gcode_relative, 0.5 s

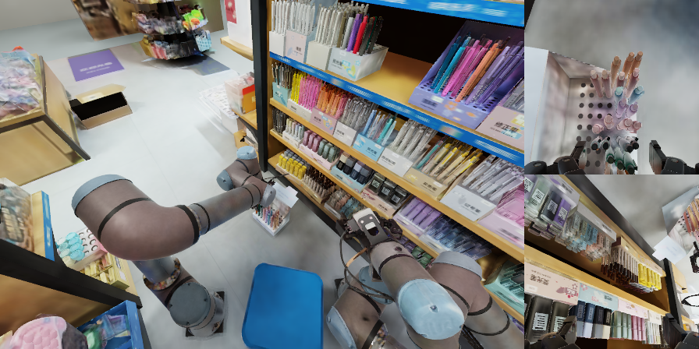R 150 -230 423, 86 -12 -50, 11 99 -5, 88. L 398 42 127, -20 -17 -97, -64 76 0, 66. Camera -129 68 966, 65 -4 -76, -9 -100 -3

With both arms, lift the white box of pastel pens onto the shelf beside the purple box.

T1 G91 G1 X0.0 Y0.0 Z0.0 A0.0 B0.0 C0.0 S87.6
T2 G91 G1 X-8.9 Y6.7 Z-0.1 A0.1 B-0.1 C15.2 S26.4
